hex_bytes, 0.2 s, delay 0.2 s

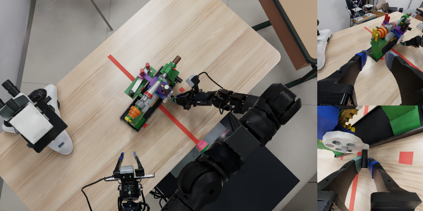R 67 1370 352, -86 50 12, 46 64 61, 10. L -104 1184 110, -7 25 97, 100 0 7, 33. Camera 1402, 0 97 23, 100 0 0

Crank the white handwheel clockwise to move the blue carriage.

87C80979B800800800F69800800800800800800AA7
